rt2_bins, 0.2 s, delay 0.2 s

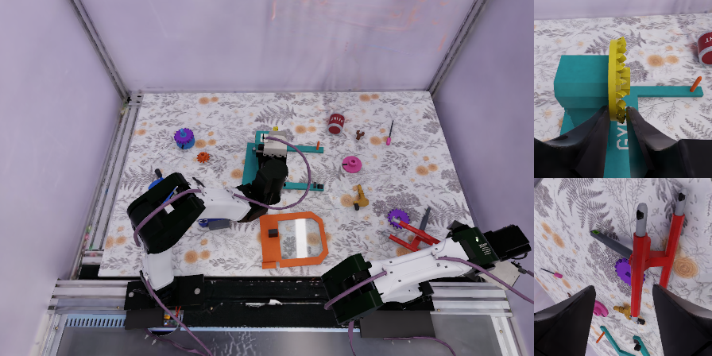R 115 -432 134, 38 -38 -84, -72 45 -53, 56. L 382 11 156, 99 -6 -12, -6 -100 0, 14. Camera -194 15 965, 51 2 -86, 1 -100 -1

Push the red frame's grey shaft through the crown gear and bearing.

0 128 128 128 127 128 128 86 128 128 128 128 128 128 255
